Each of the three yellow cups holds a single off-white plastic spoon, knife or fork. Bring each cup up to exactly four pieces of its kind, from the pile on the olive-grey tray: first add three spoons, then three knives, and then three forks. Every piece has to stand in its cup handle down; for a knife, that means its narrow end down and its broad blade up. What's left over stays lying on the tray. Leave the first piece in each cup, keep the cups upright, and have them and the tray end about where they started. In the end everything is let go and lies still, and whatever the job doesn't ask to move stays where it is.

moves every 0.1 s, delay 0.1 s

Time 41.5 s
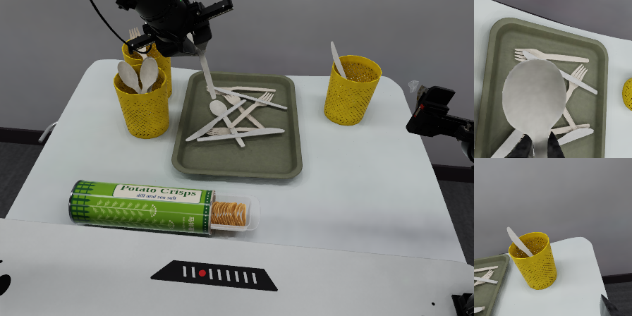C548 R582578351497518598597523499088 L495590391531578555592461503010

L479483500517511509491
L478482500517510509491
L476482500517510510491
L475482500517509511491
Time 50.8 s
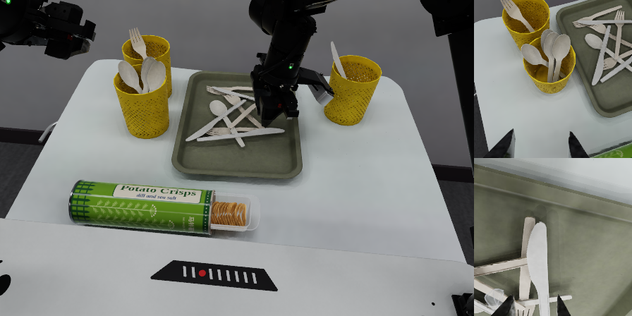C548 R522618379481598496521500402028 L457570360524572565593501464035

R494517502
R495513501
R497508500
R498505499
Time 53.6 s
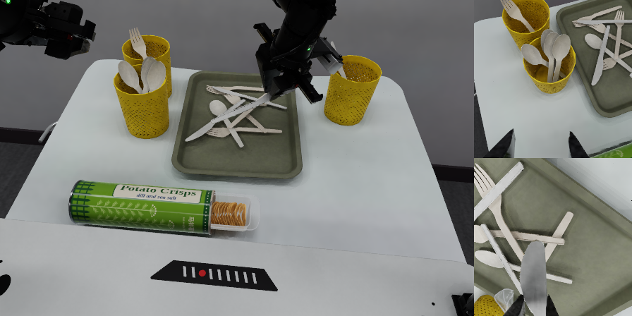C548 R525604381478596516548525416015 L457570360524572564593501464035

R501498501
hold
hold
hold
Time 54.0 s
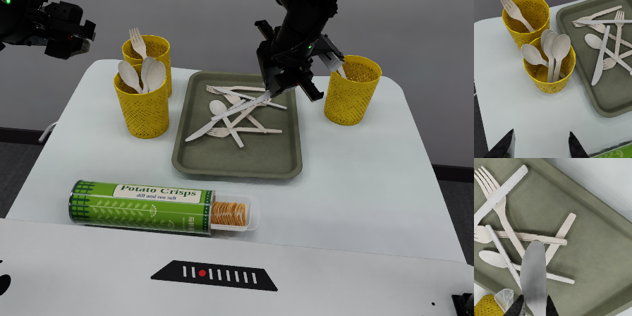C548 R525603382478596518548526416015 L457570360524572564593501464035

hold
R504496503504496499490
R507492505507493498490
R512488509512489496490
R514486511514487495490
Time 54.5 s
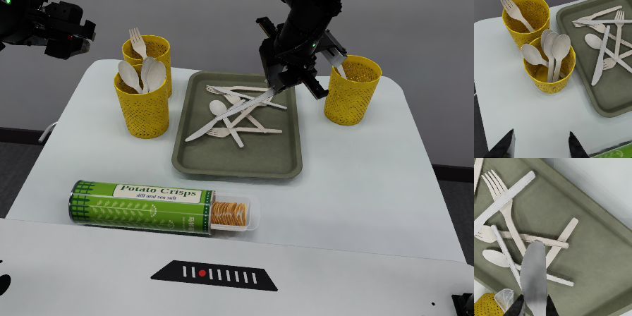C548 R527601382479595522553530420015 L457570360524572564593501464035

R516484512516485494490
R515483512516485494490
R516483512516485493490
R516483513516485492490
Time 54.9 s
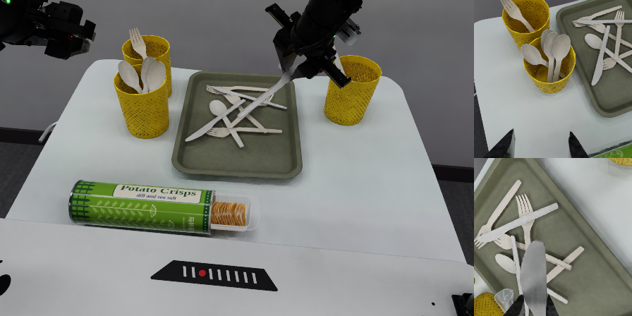C548 R534596386481591536567539437015 L457570360524572564593501464035

R516482513516486491490
R516482513516486491490
R517482513516486491490
R517481514516486490490
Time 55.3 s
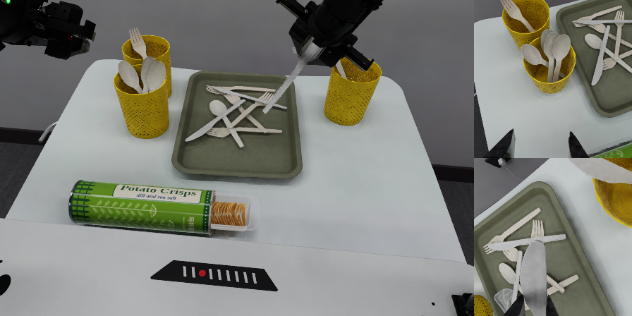C548 R540590389482585549581541458015 L457570360524572564593501464035

R517480514516487489490
R516479514517487489490
R517479515516487489490
R518479515516488488490
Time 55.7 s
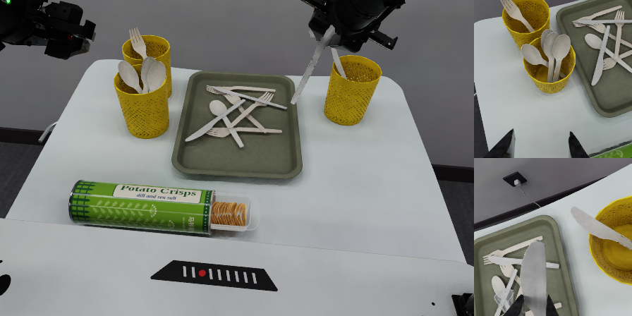C548 R547583394484577562591536479015 L457570360524572564593501464035

R519478515516488487490
R519476515516489487490
R520474516516489487490
R520474516516489487490
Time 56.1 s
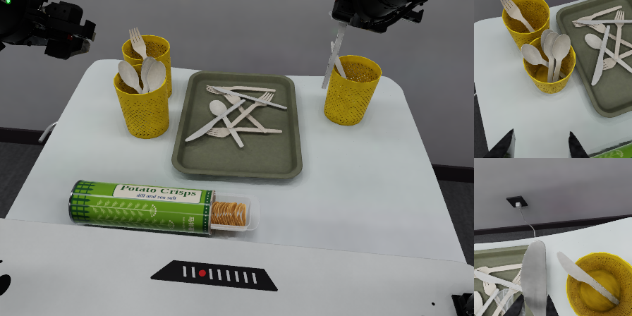C548 R556575399487567573597523497015 L457570360524572564593501464035

R518479515514490488490
R515484513512491489490
R511494510510493491490
R508501509508494492490
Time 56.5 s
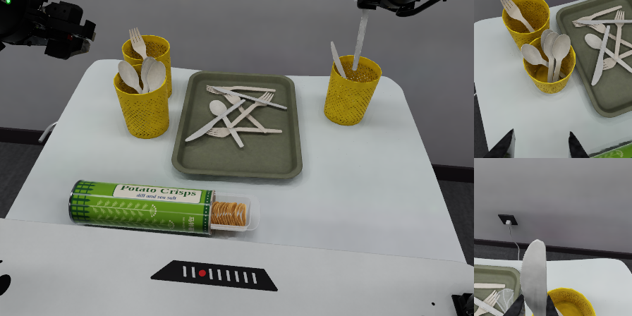C548 R564569403489557581599508508015 L457570360524572564593501464035

R504515506505496495490
R501526505503497497490
R499535503
R498535503501498500490
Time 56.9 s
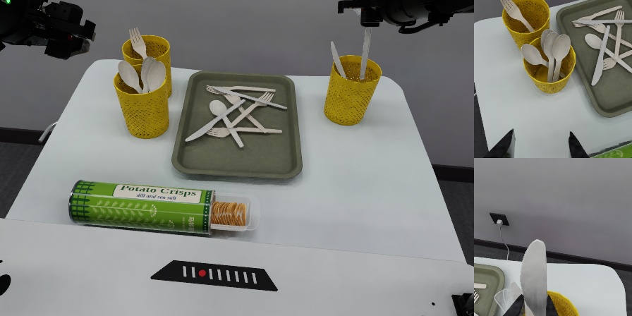C548 R567577404489555583599501512015 L457570360524572564593501464035

R497532503
R497518503
R497514503501499501490
R498515504
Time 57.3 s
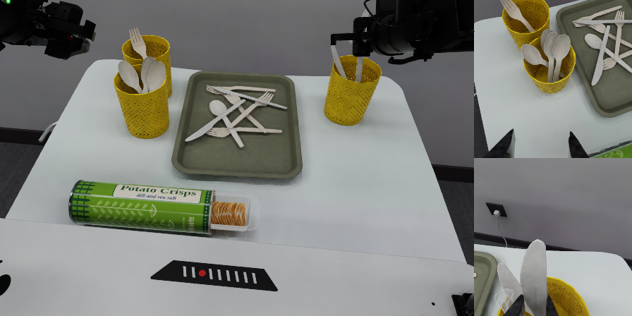C548 R567588403489556582599501513015 L457570360524572564593501464035

R498520501
R498515501
R498509503
R498508503501499501490
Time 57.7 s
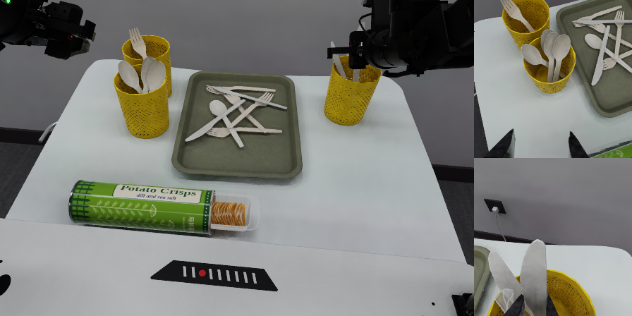C548 R567594404489556582599501513015 L457570360524572564593501464035

R498508502
R497508501
R498508501
R498507501
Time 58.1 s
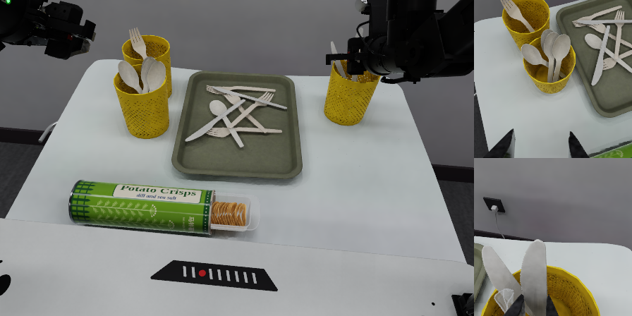C548 R567597404489556582599501513015 L457570360524572565593501464035

R498507502500499500490
R498504502
R498501502
R498500502
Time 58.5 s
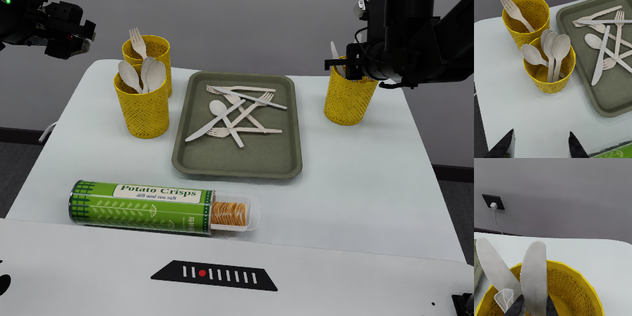C548 R567600404489557582599501513015 L457570360524572564593501464035

R498499502
R498499502
R498500502
hold
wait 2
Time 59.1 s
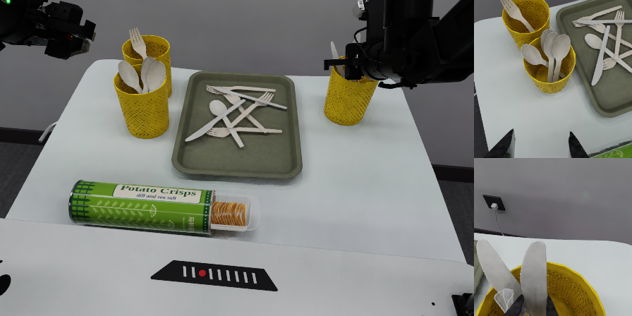C548 R567600404489556582599501513015 L457570360524572564593501464035

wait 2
R500500500500500500516
R500500500500500500516
R500500500500500500513
hold
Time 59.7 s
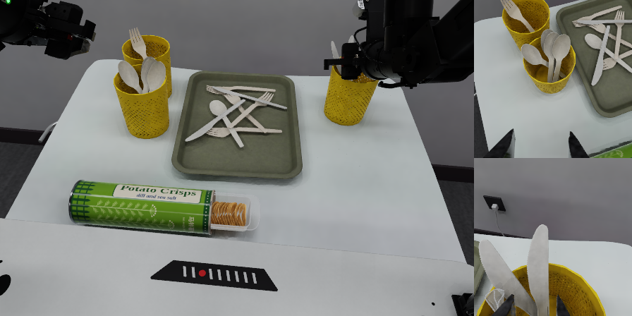C548 R566599404489556582599501513028 L457570360524572565593501464035

hold
hold
hold
R501492494499500500500
R502484488497500500500
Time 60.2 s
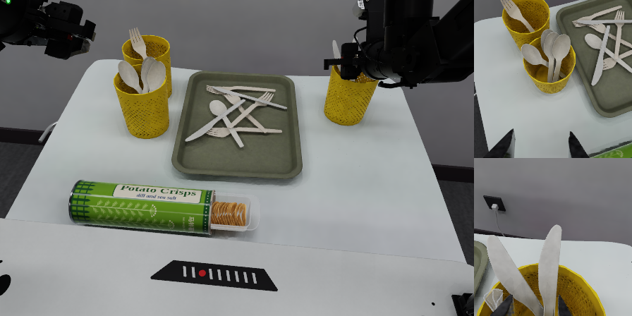C548 R566599404489556582599501513030 L457570360524572565593501464035

R503474480495500499500
R504472474493500499500
R500478474493498496500
R496484478492496493500
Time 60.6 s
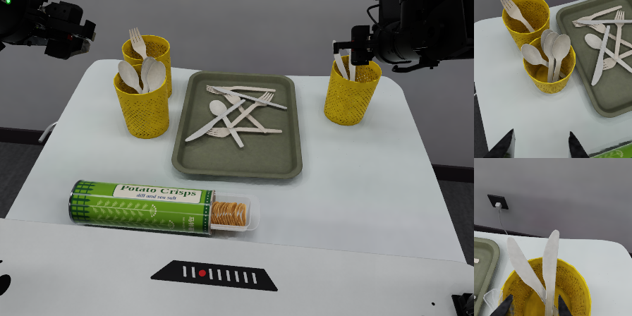C548 R567588398488559580599500514030 L457570360524572564593501464035

R490494483492492489500
R488500487493491486500
R485507490493489484500
R484508494494488484500
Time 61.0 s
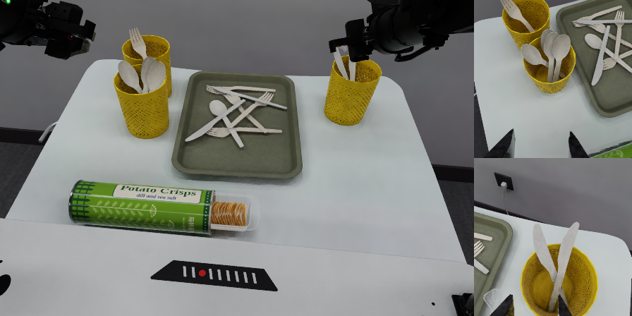C548 R562585393488567574596490525030 L457570360524572565593501464035

R483510495494487484500
R483511495494486483500
R483510495494486484506
R484510495494486484506
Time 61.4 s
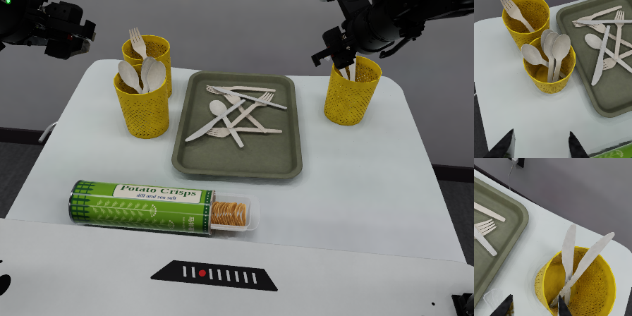C548 R555587392488573567587475543031 L457570360524572565593501464035

R484510494495485484500
R483511494495485485500
R483510495494485485500
R483509495494484485500
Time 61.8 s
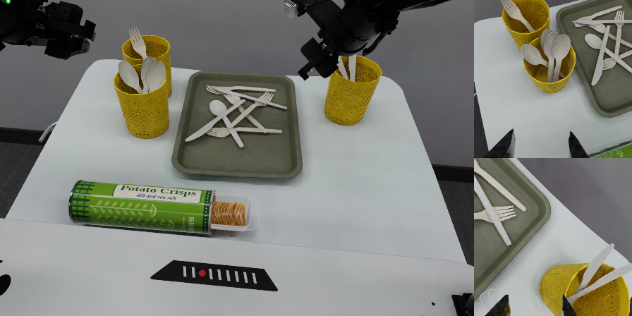C548 R547590391489579560571464560035 L457570360524572565593501464035

R484510494494484486500
R484511494494484486500
R484510494494483486500
R484509494494483487500
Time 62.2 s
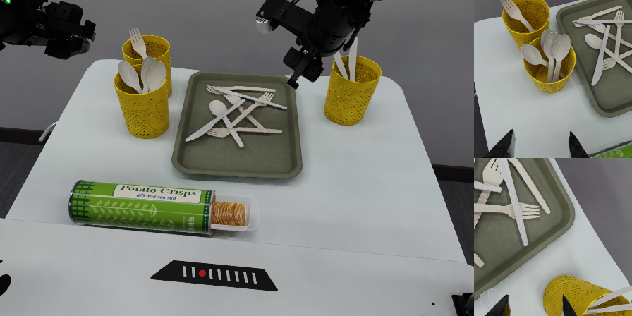C548 R539593391490584553550459576035 L457570360524572565593501464035

R484510493494483487500
R484510493493483488500
R484510493493482488500
R484510493494481488500
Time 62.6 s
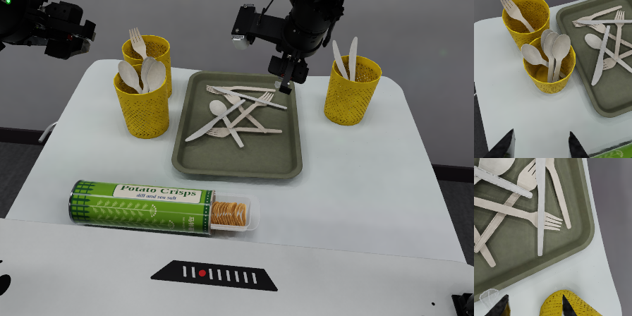C548 R532596390491589545526459587035 L457570360524572565593501464035

R483510492493481489500
R483509492493481490500
R483509492493481490500
R483510491493481490500
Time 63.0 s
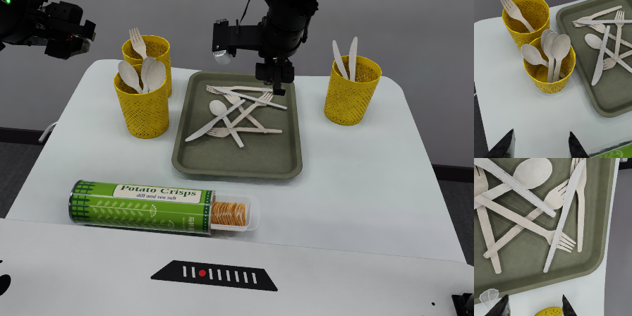C548 R524599390492593537500463593035 L457570360524572565593501464035

R483510491493480491500
R484510491493480491500
R484509492493480492500
R484509491492480492500
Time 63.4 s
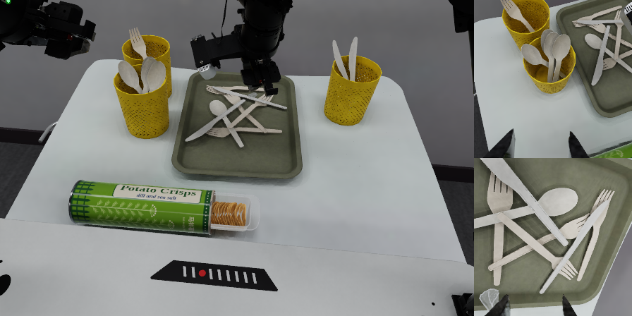C548 R517602389493595529474470592035 L457570360524572565593501464035

R484509490492480492500
R485510490492479492500
R485510490492479493500
R487508490492481494500
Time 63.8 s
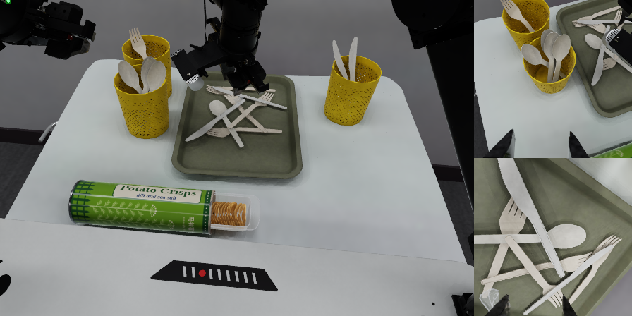C548 R509605388494598521450479584035 L457570360524572565593501464035

R492506491494487495500
R494505491495489496500
R495504492495490496500
R495504493495490497500
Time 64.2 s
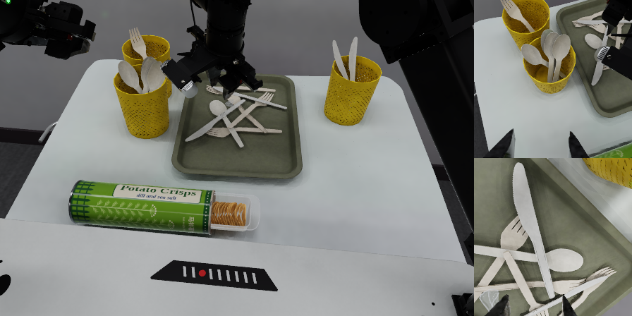C548 R504607388495599515435485575035 L457570360524572565593501464035

R496504492495491497500
R497504492495492497500
R497504492495492497500
R497504492495492497500
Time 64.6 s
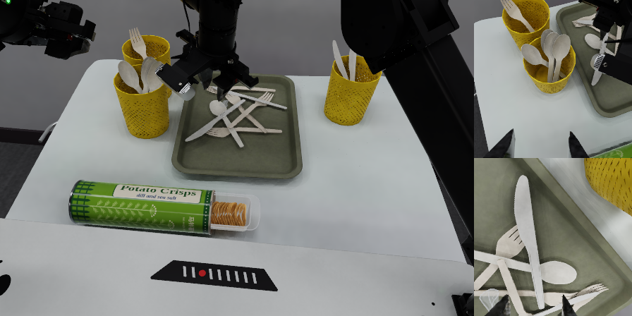C548 R501608388495599511428488568035 L457570360524572565593501464035

R499503492496494497500
R502501493497497498500
R503500494497499498500
R503500495
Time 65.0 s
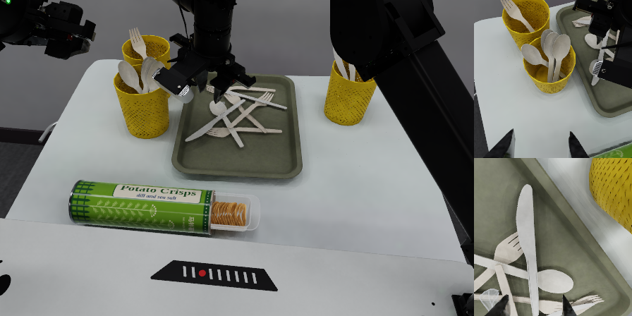C548 R499609387495599509424491564035 L457570360524572565593501464035

R504501494
R504501494
R503500496
R501499498
